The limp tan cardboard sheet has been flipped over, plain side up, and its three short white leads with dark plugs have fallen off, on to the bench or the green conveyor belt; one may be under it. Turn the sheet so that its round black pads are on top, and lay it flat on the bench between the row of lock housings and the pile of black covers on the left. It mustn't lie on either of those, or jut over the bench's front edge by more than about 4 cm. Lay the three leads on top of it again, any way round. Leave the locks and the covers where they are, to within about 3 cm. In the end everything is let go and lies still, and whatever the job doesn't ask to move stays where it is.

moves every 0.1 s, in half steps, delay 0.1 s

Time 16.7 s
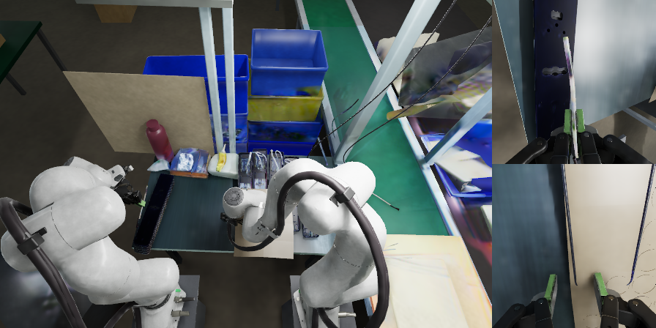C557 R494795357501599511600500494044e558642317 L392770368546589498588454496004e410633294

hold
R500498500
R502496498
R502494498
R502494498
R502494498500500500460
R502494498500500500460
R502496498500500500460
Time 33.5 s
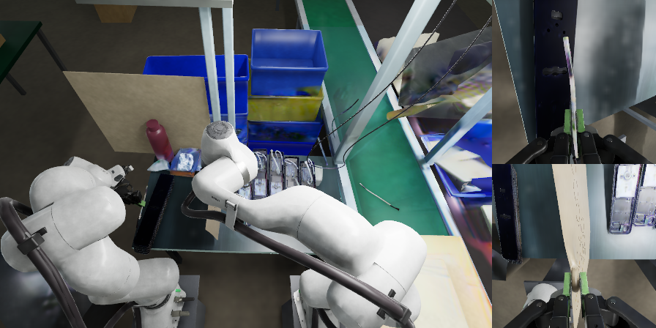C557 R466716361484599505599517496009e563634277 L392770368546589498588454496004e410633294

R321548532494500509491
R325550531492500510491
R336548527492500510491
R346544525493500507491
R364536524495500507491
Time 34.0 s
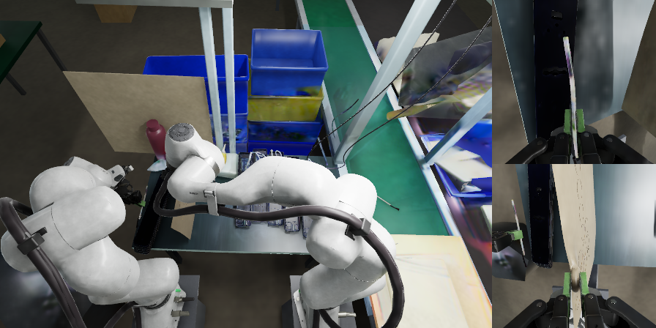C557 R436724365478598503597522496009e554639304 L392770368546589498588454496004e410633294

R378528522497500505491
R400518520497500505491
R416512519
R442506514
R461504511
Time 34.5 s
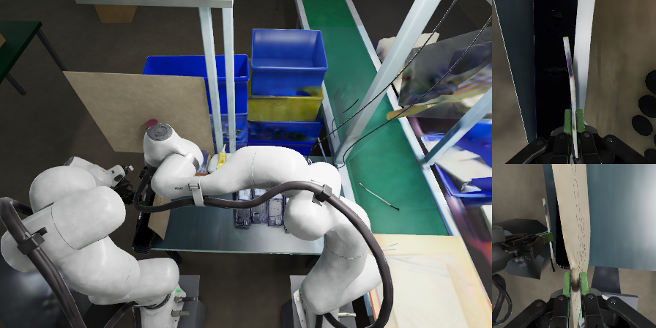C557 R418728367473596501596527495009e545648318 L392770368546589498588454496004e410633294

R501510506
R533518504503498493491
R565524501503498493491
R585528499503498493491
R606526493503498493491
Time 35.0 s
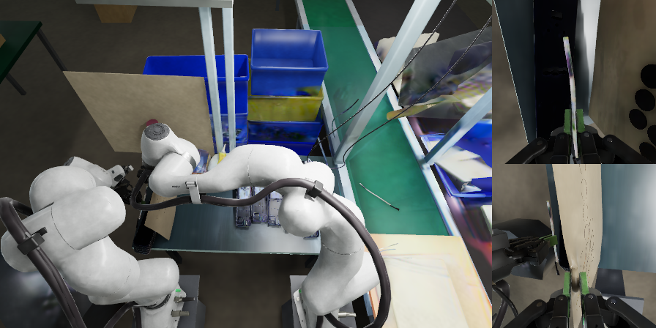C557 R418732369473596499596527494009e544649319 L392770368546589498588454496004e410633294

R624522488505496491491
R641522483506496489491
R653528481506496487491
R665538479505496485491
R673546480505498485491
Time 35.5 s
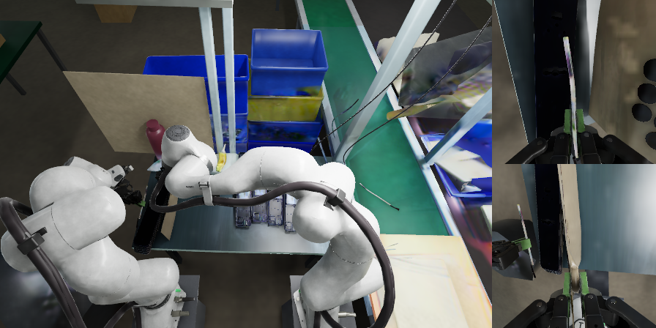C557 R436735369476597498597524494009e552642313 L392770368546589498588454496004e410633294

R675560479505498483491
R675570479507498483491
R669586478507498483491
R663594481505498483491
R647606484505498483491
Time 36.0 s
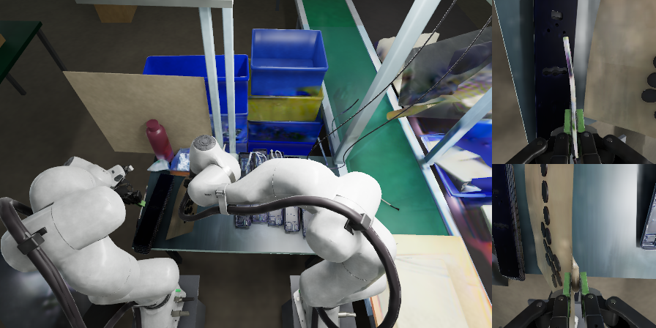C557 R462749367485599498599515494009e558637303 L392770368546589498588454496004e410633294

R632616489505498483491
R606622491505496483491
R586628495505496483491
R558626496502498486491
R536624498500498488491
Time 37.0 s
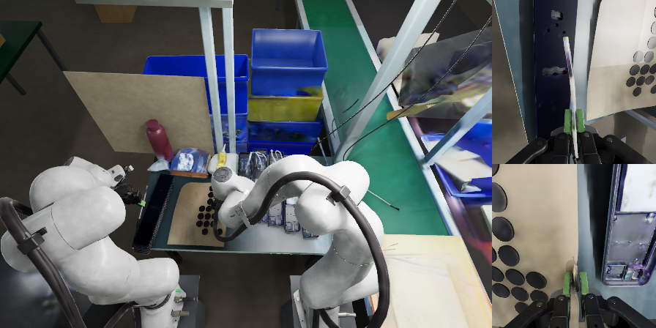C557 R482788364499600499600501496009e555644318 L392770368546589498588454496004e410633294

R501550508
R503534508
R505522505
R507510505502498498517
R507502505502498498517
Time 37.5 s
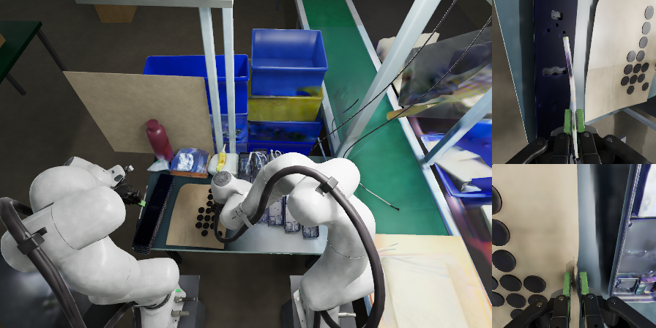C557 R481795364499600499600501495009e552648323 L392770368546589498588454496004e410633294

R509500505503498495516
R509500505503498495507
R511500502
R508500501
R508498501
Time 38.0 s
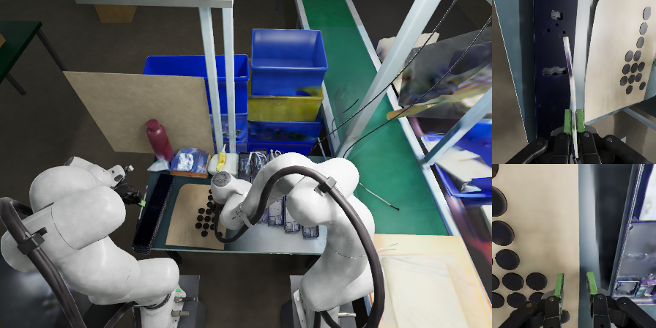C557 R481796365500600500600500496026e552648324 L392770368546589498588454496004e410633294

R506498501
R506496499
R504496499
R504496499
R504496499
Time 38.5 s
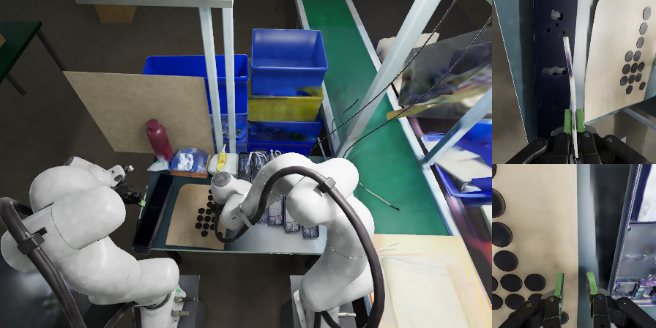C557 R482796365500600500600500496026e552648324 L392770368546589498588454496004e410633294

R504496499
R502496500
hold
hold
hold
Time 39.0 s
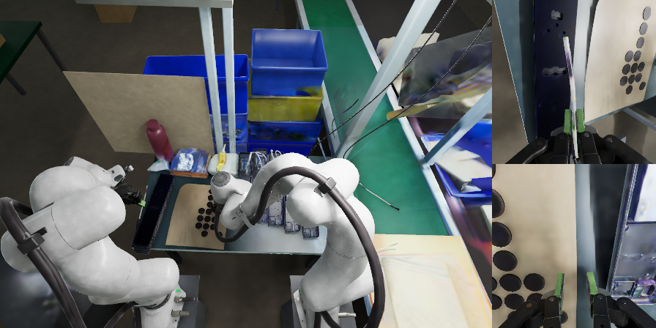C557 R482795365501600500600499496026e552647322 L392770368546589498588454496004e411633294

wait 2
R502468498 L529504503501500508497
R502436498 L558510504501500518497
R521390494 L607518506502500532497
R543354490498496502500 L646520501502498544497
R593352484500492502500 L672518496503498552497
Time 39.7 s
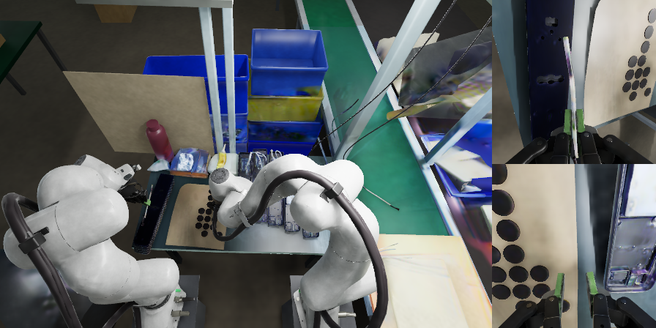C557 R482787365501600500600499495026e554644317 L399773371539592498592461495004e413633293

R636364478502488502500 L679516491504498558497
R665382471504486499500 L663524490507498554497
R677394469504486499500 L643534491509496551497
R677396469504486499500 L592556492508496535497
R673396469506486501500 L550576495506496521497
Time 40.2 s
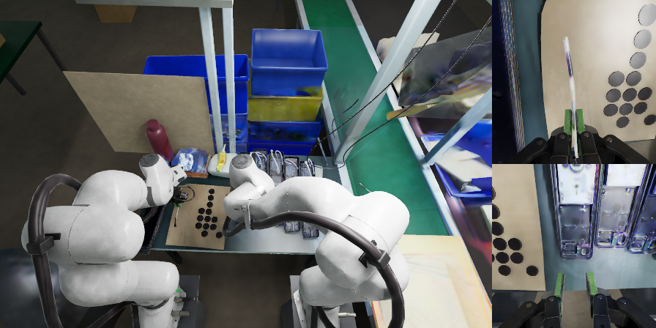C557 R507762362501600497600499501026e564634283 L433779372504600499600496494004e422633292

R671400470507486503500 L516584497504496510497
R667406467505486503500 L500584498501496506497
R668422464505486505500 L496572501
R668436464503484506500 L496558503
R675458467505484505500 L497544507
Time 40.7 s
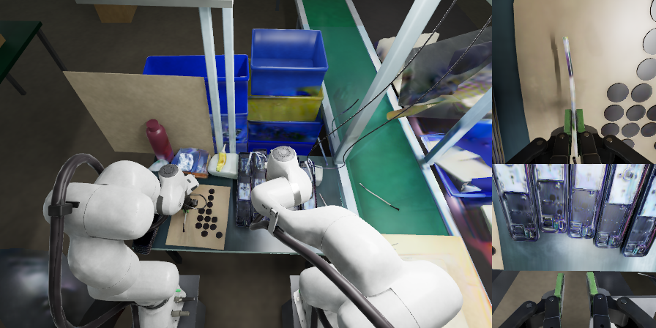C557 R539745357501600498600499507026e572637253 L435793370500600499600499495004e424635305

R682474472505484503500 L497534509
R686488473504484501500 L497520509
R686496473504484501500 L499510508
R684512482504484501500 L499502508504500501523
R681524490504484501500 L499498506504500501523
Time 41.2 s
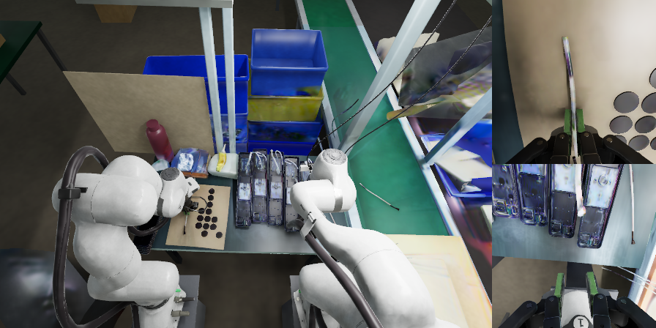C557 R570742352501600499599500513026e575643238 L435798370500600499600499496004e423638312

R663558516502482500512 L499498506504500501520
R644588544502482500512 L499498504504500501511
R609624576502482500509 L499498504
R584650595498482500500
R564664598496484499500 L500472498
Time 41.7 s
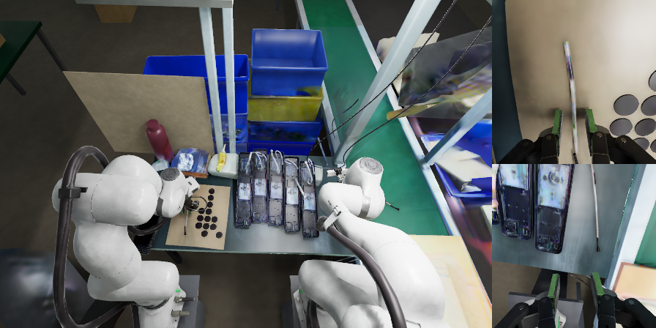C557 R596752355500600503598500520038e574640246 L435797372500600500600500495026e423637311

R558670597493486497500 L501444496
R545660581493488497500 L493400495
R536652567494490499500 L484360493
R527638548496492499500 L458338491506502499500
R523626537 L435330487510502498500
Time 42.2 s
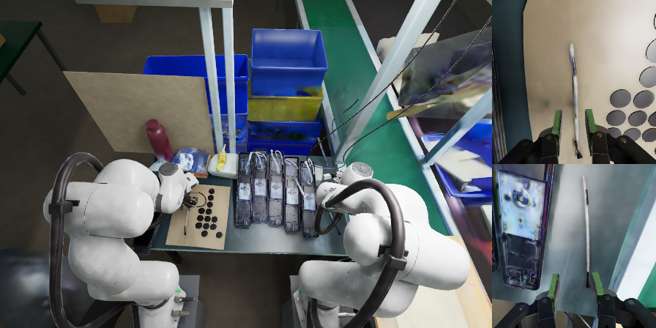C557 R602781366500600500597500526038e581632286 L433785374499600501600501497026e423634298

R521588527 L413336479514502498500
R518556523 L401346469514502498500
R516528522 L400356465513504496500
R514512522 L402362464515506495500
R512506520 L409368467514506498500
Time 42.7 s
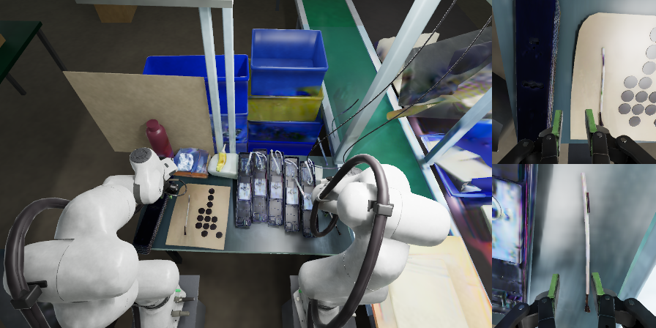C557 R603791368500600498596500527038e582635303 L414758375499600510600501499026e422633268

R511506518 L413374469514506498500
R510508512 L428392472512508498500
R507508507 L441408478510508498500
R507508503 L468440481504508499500
R504504501 L489466484500508498500
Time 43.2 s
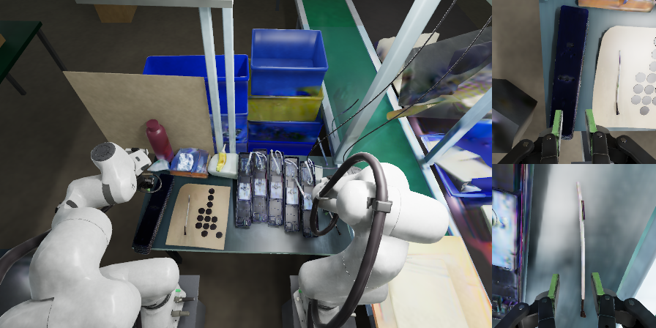C557 R604792370500600500596500528038e582636305 L399739372499598519600501499026e423638251

L503484485498508498500
L506492489496508499500
L506494489496508499500
L506494489496508499500
L506492491498506498500
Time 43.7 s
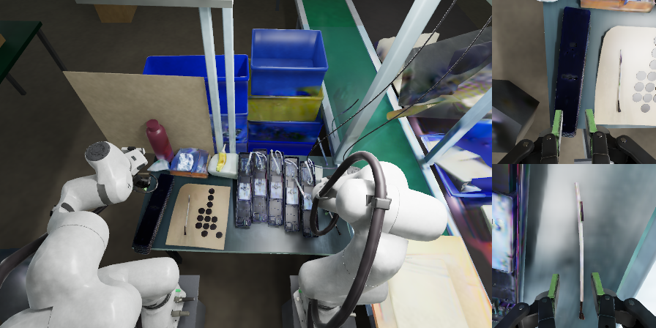C557 R604792370501600500596500528038e582636306 L399738372499598518600501498026e424639248

L505492495
L506494497
L504496499
R498498498 L504500499
R498498498 L504502501
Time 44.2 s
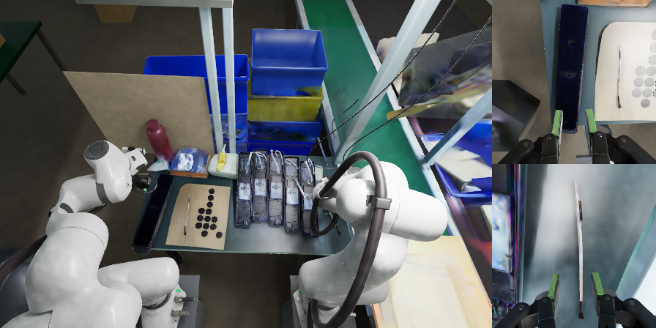C557 R605792370501600500596500528038e582636306 L399737371500598518600501495026e424639247

R498498498 L504502501
R498498498 L504502501
L502502502
hold
hold
hold
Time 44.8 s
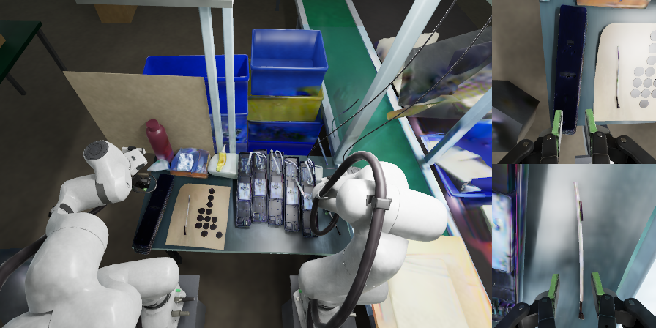C557 R604792370501600500596500528038e582636306 L399737371501598518600500496026e424639247

hold
hold
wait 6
R502504502
R505510505
R507512505
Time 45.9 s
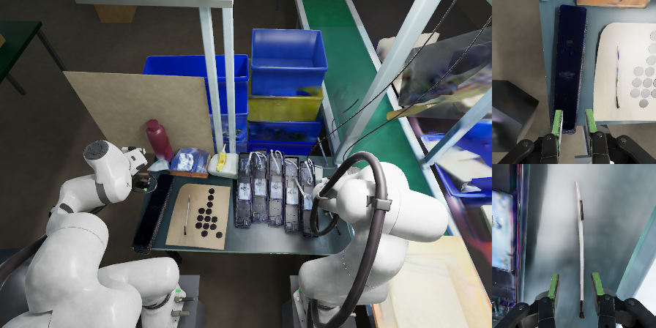C557 R604792370500600500596500528038e582636305 L399737371501598518600500496026e424639247

R510516508
R512522510500498500500
R512524512
R513528516
R515530518
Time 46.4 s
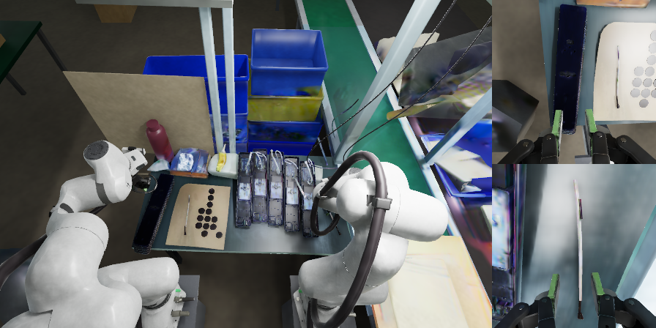C557 R605793370500600500596500529038e582636306 L399737371501598518600500496026e424639247

R514530520
R513530518
R511530516
R509528515
R506528513
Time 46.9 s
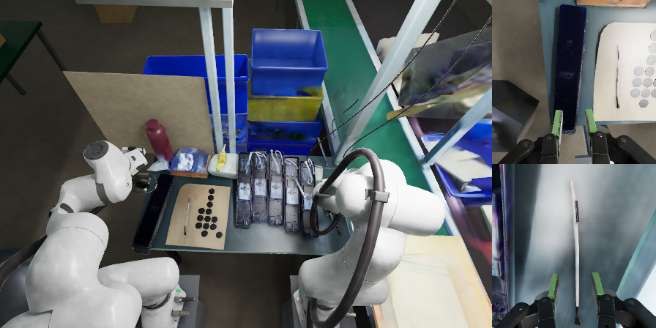C557 R606795370500600500596500529038e583637309 L399737371501598518600500496026e424639247

R506528513
R506528513
R508528513
R508528513
R508528513
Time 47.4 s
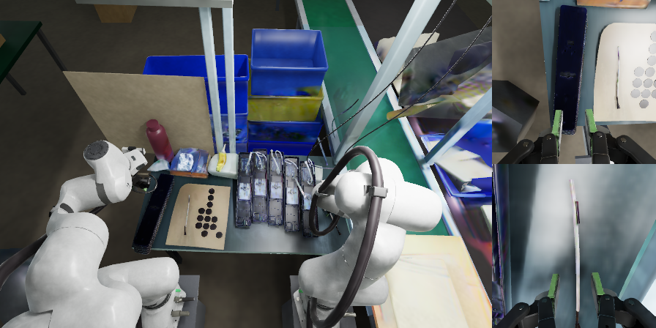C557 R606798370500600500596500529038e583638312 L399737371500598518600500496026e424639248

R508528513
R506528513
R506528513
R506528513
R506528513
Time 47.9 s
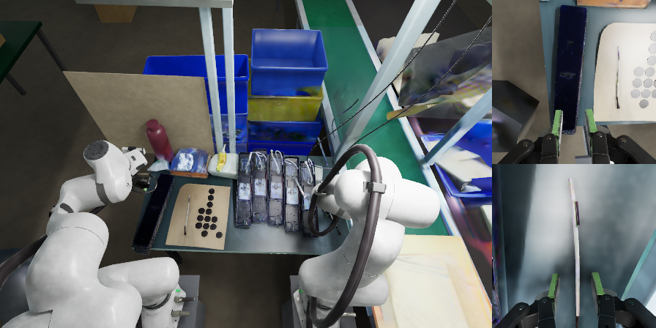C557 R606800370500600500596500529038e584639314 L399737371500598518600500496026e424639248

R506528513
R506528513
R508530513
R508530513
R508530511
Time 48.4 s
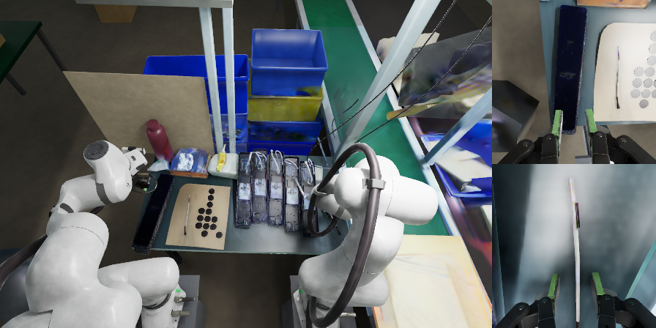C557 R606801371500600500596500529038e584640316 L399737371500598518600500496026e424639248

R506534511
R500500500500500500500
hold
hold
hold
R500500500500500500462
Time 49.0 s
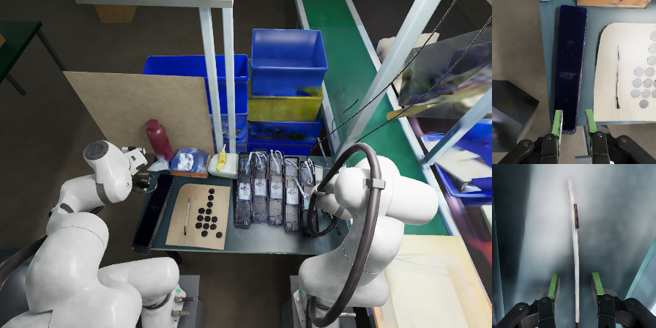C557 R606801371500600501596500529038e584640316 L399737371500598518600500496026e424639248

R500500500500500500462
R500502498500500500466
R500502498498500500475
R499504496498500500485
R500500500500500500500
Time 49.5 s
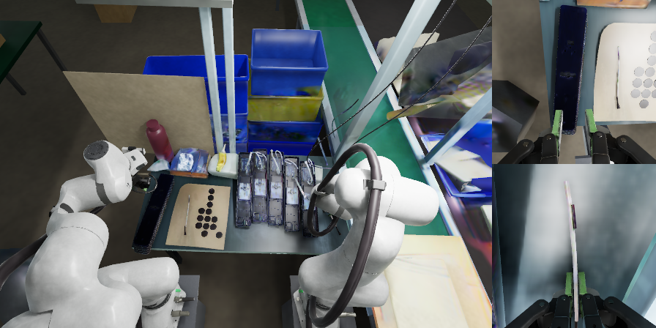C557 R606801371500600501596500529004e584640316 L399737371500598518600500496026e424639248

R500500500500500500504
hold
hold
hold
hold
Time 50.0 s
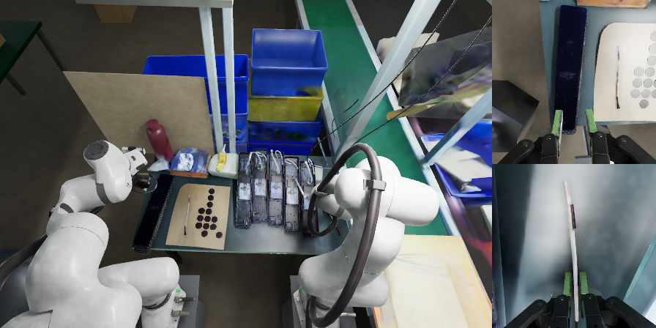C557 R606801371500600501596500529008e584640316 L399737371500598518600500496026e424639248

R500500502500500500492
R500500502500500500492
R500500502500500500494
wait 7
R500476502
R500452502
R500416500
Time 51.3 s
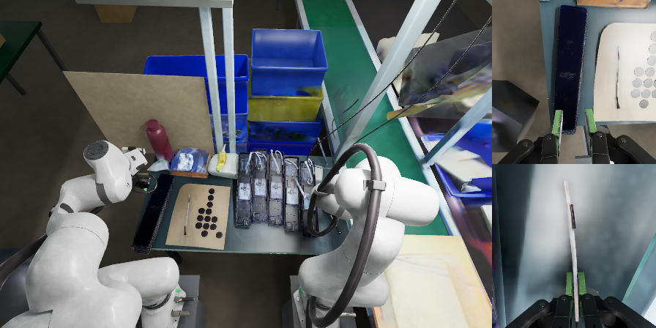C557 R606799371500600501595500530004e584639313 L399737371500598518600500496026e424639248

R498390498
R495408495
R492438491
R491472485
R493496483
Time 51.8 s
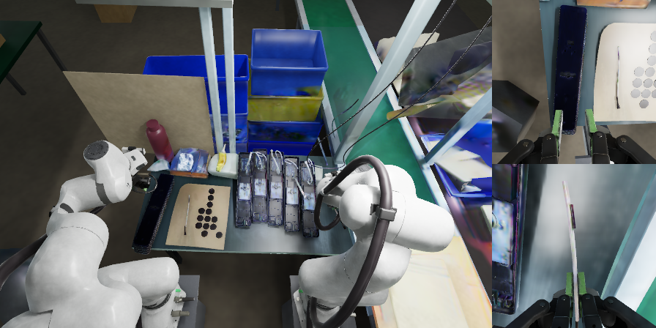C557 R607785373499600503595500530004e582634300 L399737371500598518600500496026e424639248

R493504485
R496506489
R497504492
hold
hold
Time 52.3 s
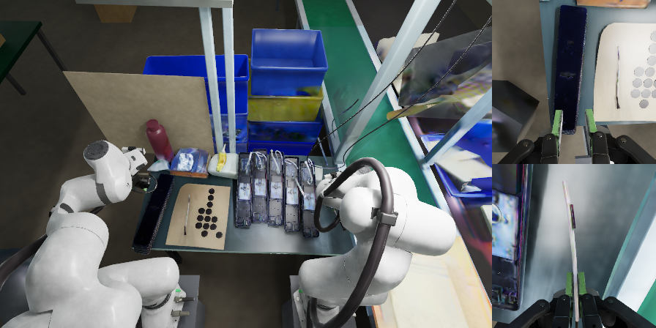C557 R606786371499600501596500529004e582634298 L399737371500598518600500496026e424639248

hold
hold
R494472489
R488446476500502500496
R478400453502506500496
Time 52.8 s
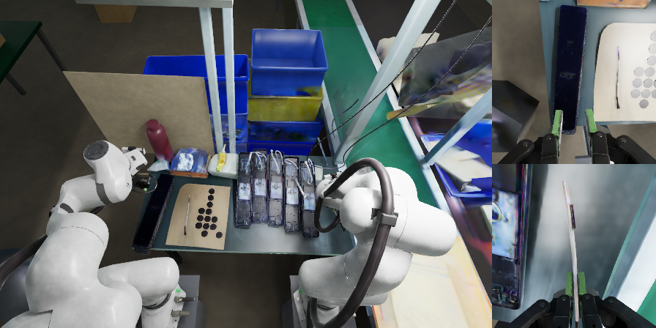C557 R606785370500600500596500529004e582634295 L399737371500598518600500496026e424639248

R468364437504508499496
R461338419506508501496
R458324412508508501496
R436330414508510499496
R417340421508510497496
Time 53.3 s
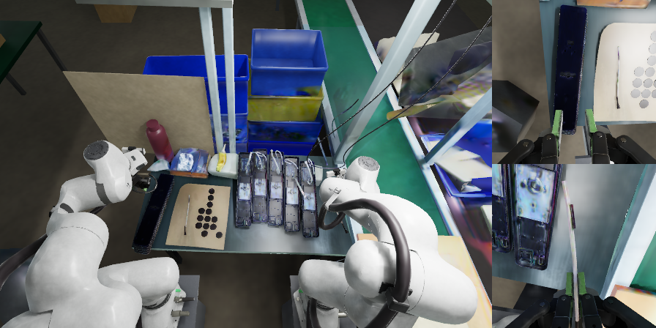C557 R599759358498600497597502524004e577635262 L399737371500598518600500496026e424639248

R381378446508510497496
R350414468508510499496
R326454494506510499496
R317482508504510499496
R312498519500510502496
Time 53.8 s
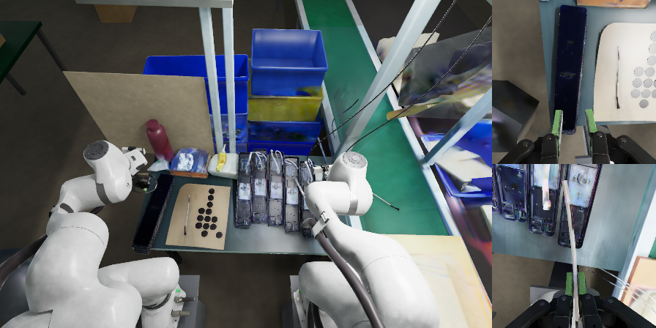C557 R573741352501600501598499518004e574645236 L399737371500598518600500496026e424639248

R313506525498508502496
R314512537498508502496
R311522546499508504496
R307538548497508505496
R305552549495508505496
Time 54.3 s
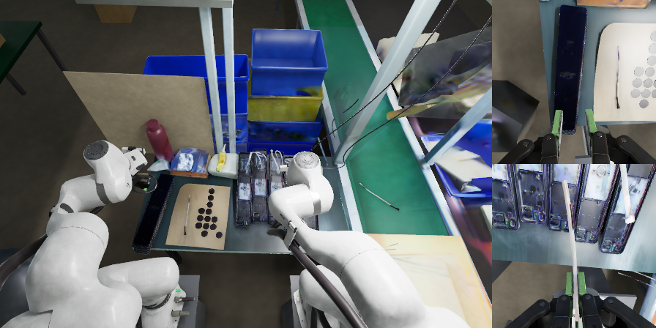C557 R542742354502600503599497512004e574641244 L399737371500598518600500496026e424639248

R303566547495510505496
R301576545493510505496
R299582544491508508496
R300584541491508508496
R303584545491508508496
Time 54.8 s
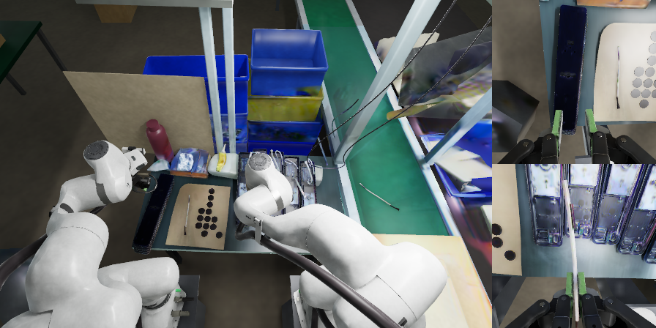C557 R510753359504600504600496506004e567634269 L399737371500598518600500496026e424639248

R303586547491510508496
R299586546492510510496
R295588544490510512496
R292588541490510512496
R289590535488510512496
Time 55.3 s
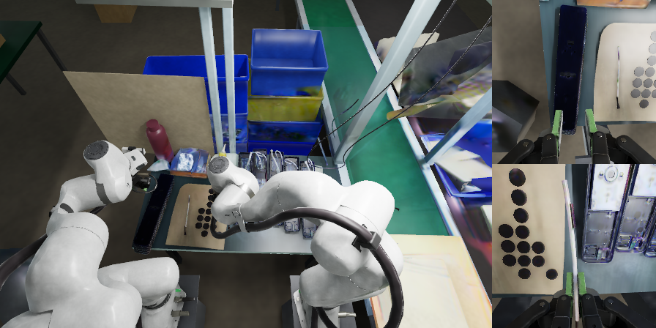C557 R483764365505600505600495502004e559636299 L399737371500598518600500496026e424639248

R304598530490510510496
R322604527489510508496
R374612520490508504496
R413616515490506502496
R449606511492502501496
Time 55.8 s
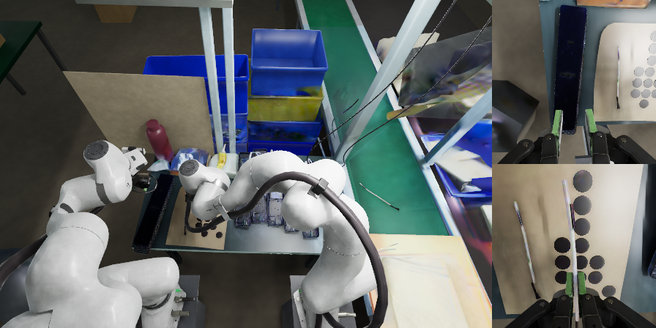C557 R455779369501600503600499497004e546651323 L399737371500598518600500496026e424639248

R467594508494502503496
R470576505495500505496
R472564503497500507496
R471550499497500507496
R473544499497500507496
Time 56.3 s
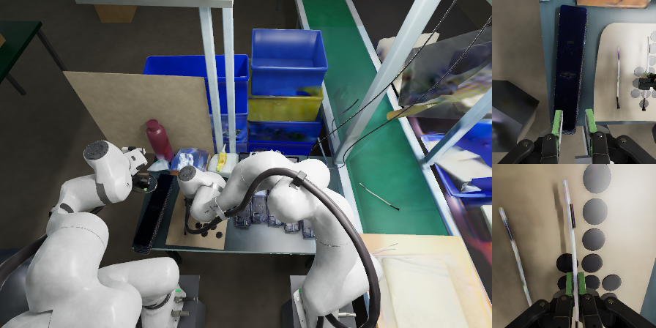C557 R453794370503600501600497496004e540660331 L399737371500598518600500496026e424639248

R473532497497500507496
R475524498497500507496
R475518498497500507522
R475514498497500507522
R477514496497500507520
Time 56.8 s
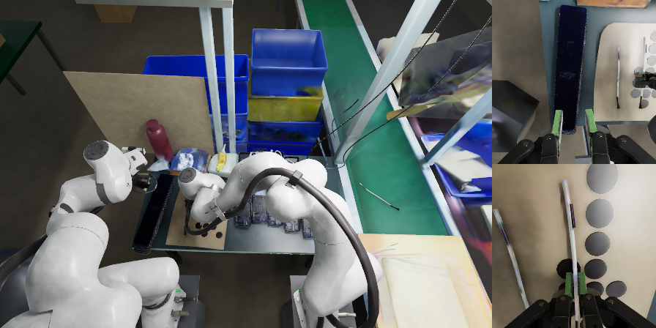C557 R453796371503600501600497496015e538662332 L399737371500598518600500496026e424639248

R477516496497500507511
R481514495
R487512496
R491506497
hold
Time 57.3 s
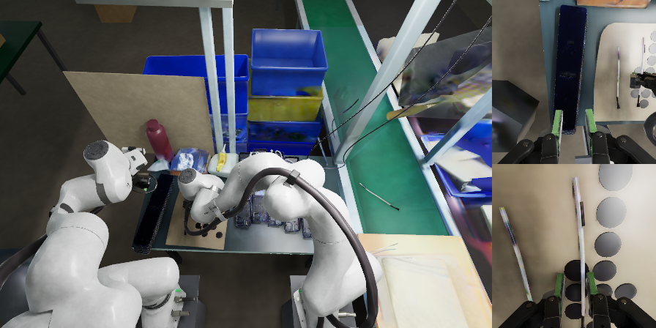C557 R450799370501600500600499496026e538664333 L399737371500598518600500496026e424639248

hold
R500496498
R502496498
R504496497
R504496497
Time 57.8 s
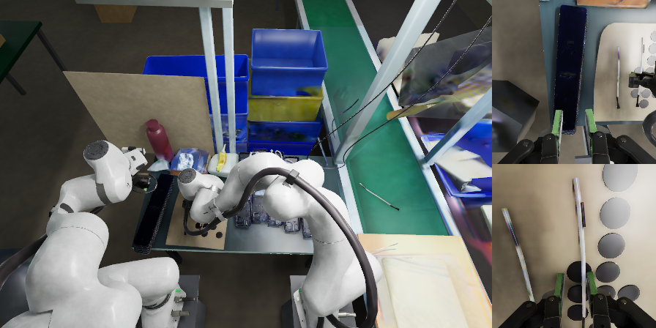C557 R450799370500600500600500496026e537664333 L399737371500598518600500496026e424639248

R504496497
R504496497
R504496497
R504496497
R504496499
R504496499
R504496499
R504496499
R504498499
